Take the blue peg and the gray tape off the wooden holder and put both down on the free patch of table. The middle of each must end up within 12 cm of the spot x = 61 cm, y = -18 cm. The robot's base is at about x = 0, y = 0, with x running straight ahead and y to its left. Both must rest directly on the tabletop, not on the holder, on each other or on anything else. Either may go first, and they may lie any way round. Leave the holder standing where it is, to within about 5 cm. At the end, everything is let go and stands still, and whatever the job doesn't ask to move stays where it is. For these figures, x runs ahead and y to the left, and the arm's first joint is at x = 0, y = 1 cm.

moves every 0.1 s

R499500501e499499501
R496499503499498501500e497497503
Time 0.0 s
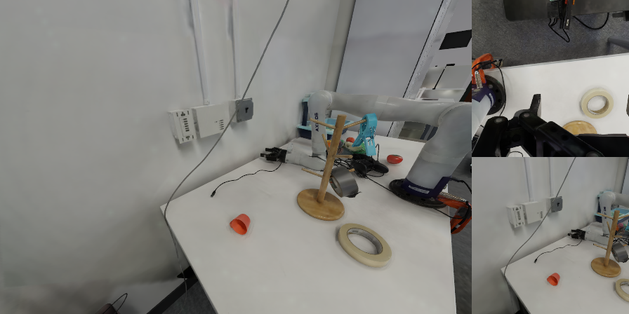C527 R647521296495600500418496442088e686449181

R492498506499495503500e492494507
R486496511498492506500e487490513
R480494517498489508500e481486519
R477493524499486510500e475482525
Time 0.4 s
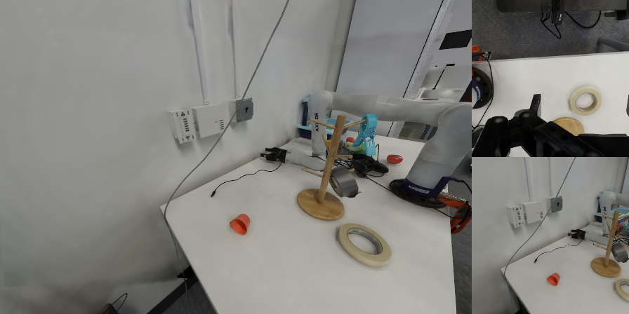C527 R642520297489599498424490436088e684447184

R474493530499484511500e470480531
R471494536500482512500e467479537
R468495542501481514500e465479543
R466496547502480515500e464480549
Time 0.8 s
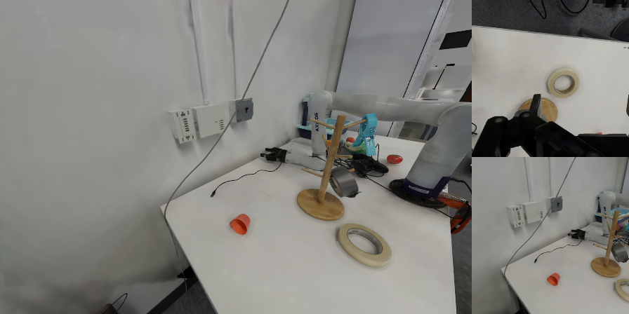C527 R633519305475597495439480424088e677442192

R466497552504479516500e464482553
R465499556506479517500e465485557
R466500560508480518500e467488559
R467502563509480518500e469492561
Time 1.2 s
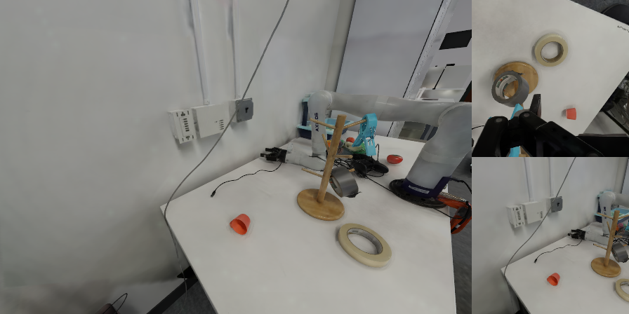C527 R623518317461592493457475413088e670438204

R469503564511481518500e472496562
R471505565512483518500e476499562
R473506565514485517500e479503559
R476507563514486516500e483505556
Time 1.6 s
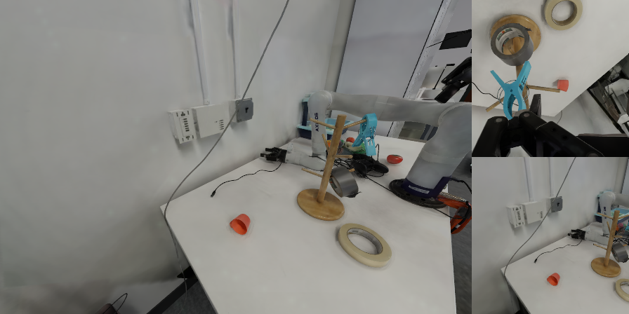C527 R613520335443582495480480404088e662438221

R480507559515488515500e486507552
R483506555514490514500e489509548
R487506550513492512500e492509542
R490504543512494510500e494509535
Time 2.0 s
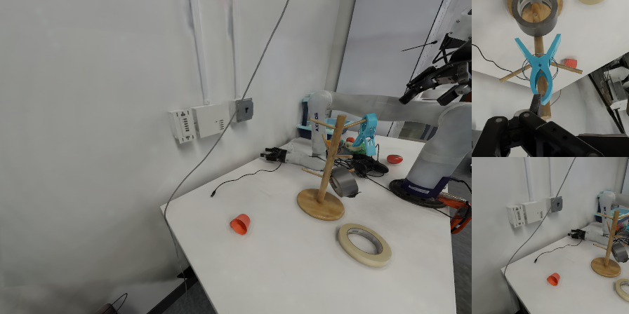C527 R608523349433574499491491401088e659440234

R492503535510495508500e496508528
R494501526507497506500e497506519
R496499517505498503500e499504512
R498497511504499502500
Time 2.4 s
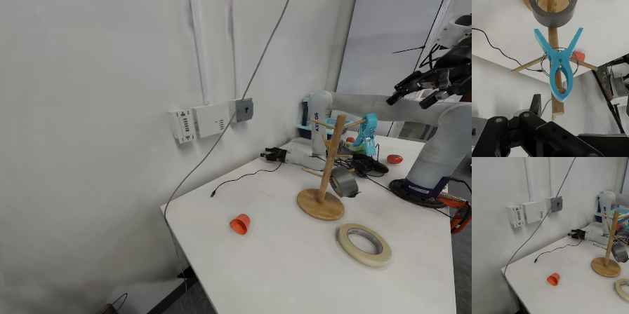C527 R606524355429571500495496400088e658441240

R498496508503500501500
R499495507
R499496506
R500497505
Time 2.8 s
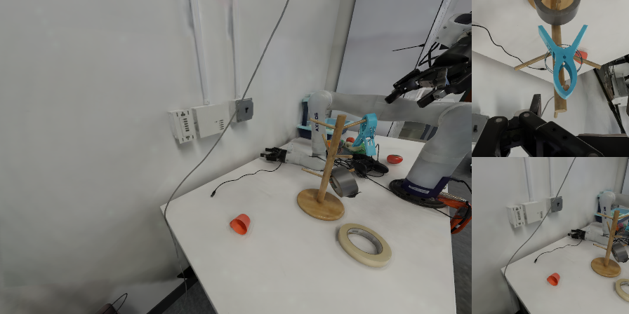C527 R606523357429570502495497400088e658441240

R500499503
hold
hold
hold
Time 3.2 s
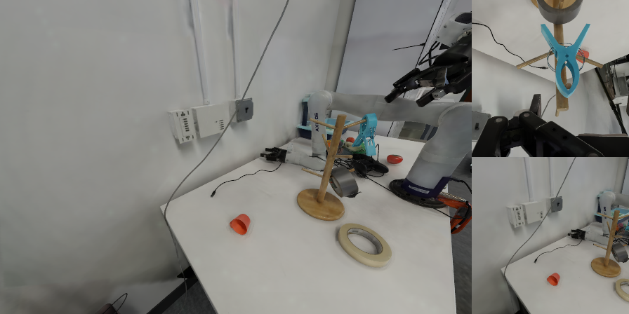C527 R606523357429570502495498400088e658441240

hold
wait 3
R490510503500500501467
R481519505500500502467
R476525507500500502470
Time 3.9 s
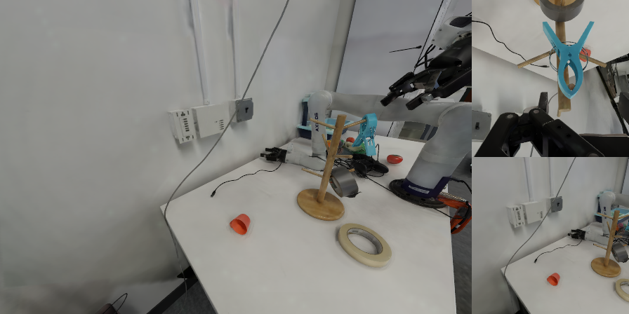C527 R603525358428569503495498400070e657442242

R475528505500500501480
R478525503500500500490
R481519501
R485514500
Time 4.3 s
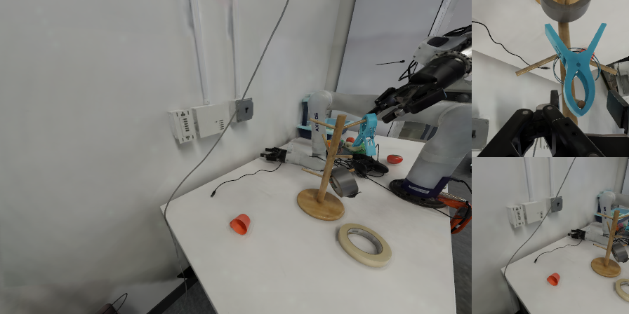C527 R597533360427568503495498400054e656444246

R488510500
R491506499
R492506499
R492506499
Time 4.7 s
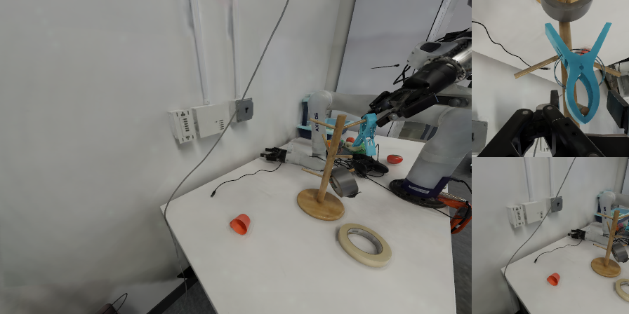C527 R594535360427568503494498400054e655444247

R492507499
R491508499
R492507498
R494505498
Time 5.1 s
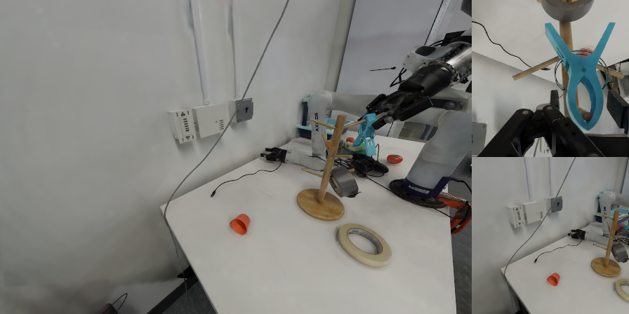C527 R592537360427568503494498400054e654445248

R496502498
R498501498
R498500498
R499500498
hold
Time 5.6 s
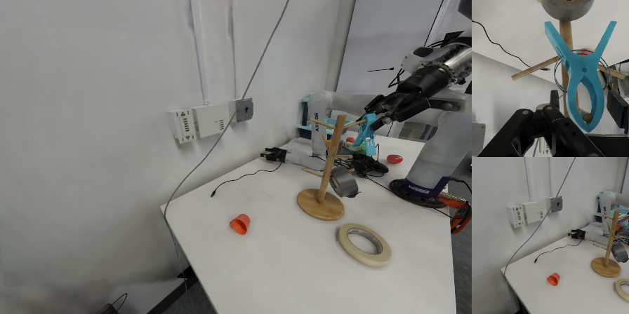C527 R591537360427568503495498400054e654445248

hold
R502500499
R502500499
R501500498
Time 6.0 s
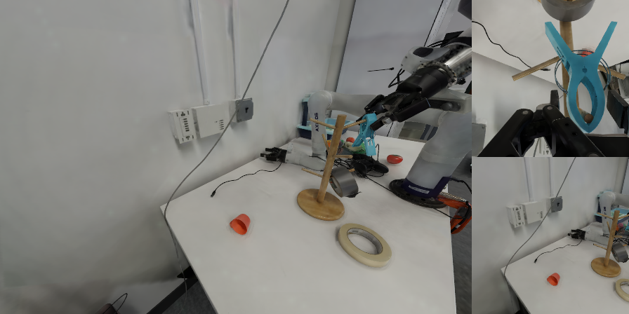C527 R592537360427569503495498400054e654445248

R500500498
R500500498
R500500498
R501500498
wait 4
R500498499500500501460
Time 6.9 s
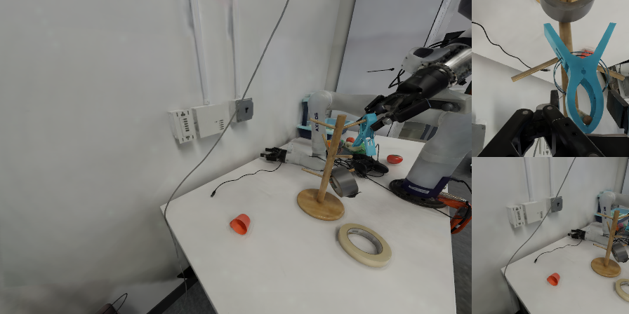C527 R592537360427569503494498400053e654445248

R500499499500500501460
R500499499500500500460
R501501499500500500460
R501505499499500499467
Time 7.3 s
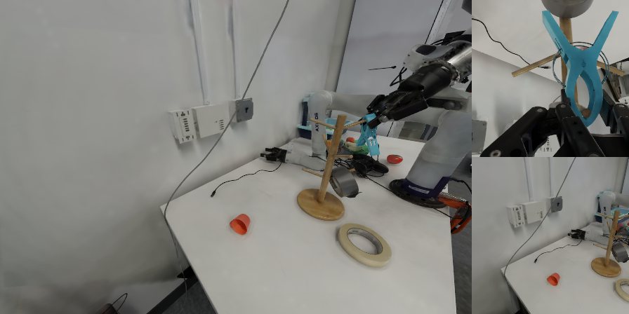C527 R591536360427568504494499400033e654444247

R500505499499500499467
R500505499499500499467
R500505499
R500505499
R500505499
R500505499
R501500499
R501495499
R504493499
R506491499
R513489498
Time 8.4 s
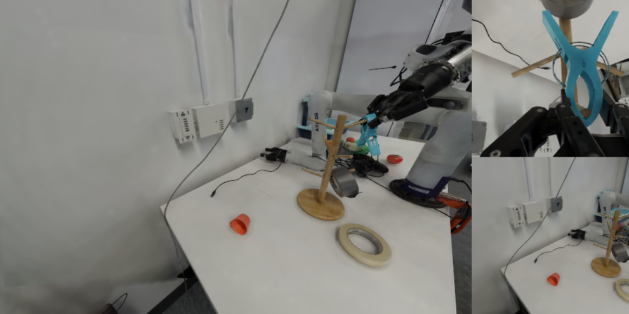C527 R592536360427568503494499400033e654444247

R518486498
R518486498
R518484497
R517482496
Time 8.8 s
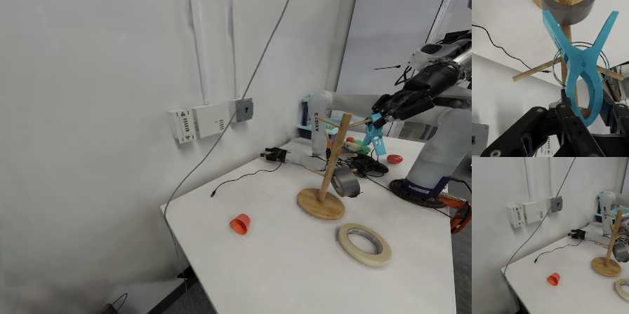C527 R596536360428569503494498400033e655444247

R515481496
R514480497
R513479497
R513479497
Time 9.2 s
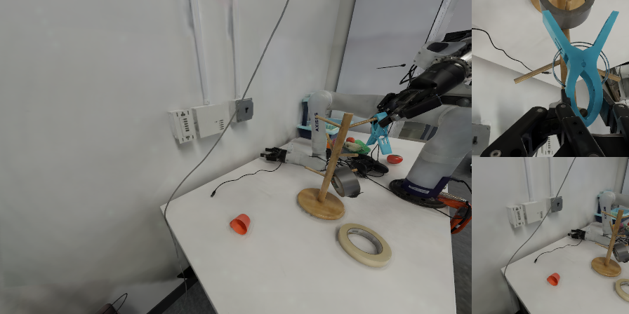C527 R599535359428569503493498400033e655444246

R513480497
R511481497
R509482497
R506482497
